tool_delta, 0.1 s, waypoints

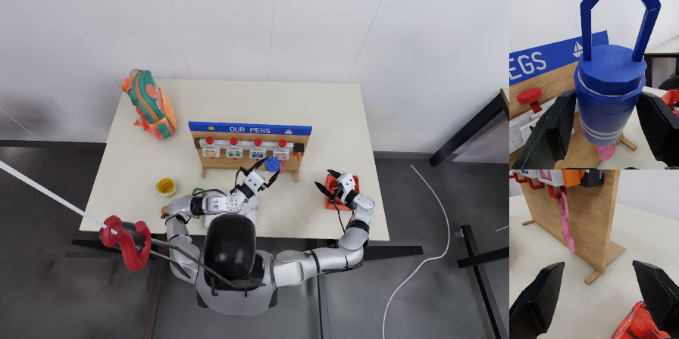R 259 910 435, -67 21 71, 72 -2 69, 62. L 62 805 427, 69 -9 72, 72 22 -66, 50. Camera 1069, 1 89 46, 100 -1 0

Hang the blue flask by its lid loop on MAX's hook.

R500500500499500500501 L342486463527433468458
